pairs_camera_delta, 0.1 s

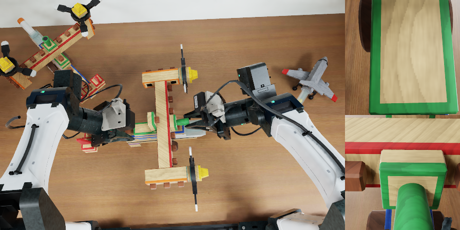R 44 18 708, -90 21 38, -6 -93 37, 18. L -115 44 747, 72 22 66, 6 93 -37, 32. Camera 893, -1 -36 -93

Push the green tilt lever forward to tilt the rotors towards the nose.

R: position x=+0 y=+0 z=+0 grip=+24 | L: position x=+1 y=-1 z=-1 rotation rx=+0.0 ry=+0.4 rz=+0.1 grip=-32
